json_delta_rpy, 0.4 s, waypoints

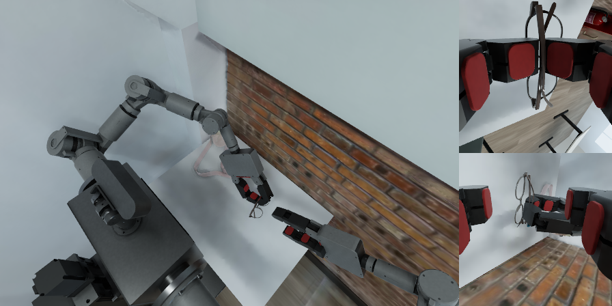R 392 -271 233, -10 83 -55, -8 55 83, 106. L 423 -139 117, -7 -66 -75, 24 -74 63, 2. Camera 86 -283 1106, 37 38 -85, 72 -69 0

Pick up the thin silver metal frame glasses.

{"right": {"position": {"x": -1.9, "y": 15.0, "z": -13.0}, "rotation": {"roll": 0.1, "pitch": 0.2, "yaw": 0.1}}, "left": {"position": {"x": 8.0, "y": -26.6, "z": 38.7}, "rotation": {"roll": -12.8, "pitch": -8.7, "yaw": -3.2}, "grip": 0.00}}
